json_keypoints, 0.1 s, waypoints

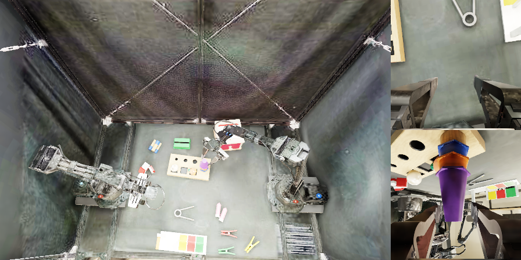R 132 -37 144, -60 56 -57, -70 -72 2, 44. L -50 240 150, -6 -33 -94, -98 21 -1, 53. Camera -231 -4 1239, 44 2 -90, 3 -100 -1
{"right": {"points": [204.5, -104.2, 212.1, 154.8, -13.5, 143.3, 110.2, -59.6, 144.6]}, "left": {"points": [-41.9, 279.4, 262.9, -85.2, 247.1, 149.7, -13.8, 232.0, 150.2]}}

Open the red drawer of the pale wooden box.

{"right": {"points": [209.0, -107.4, 263.1, 166.7, -23.7, 181.6, 126.0, -73.6, 177.1]}, "left": {"points": [-41.1, 280.6, 262.8, -84.9, 247.4, 150.1, -13.5, 232.3, 150.4]}}
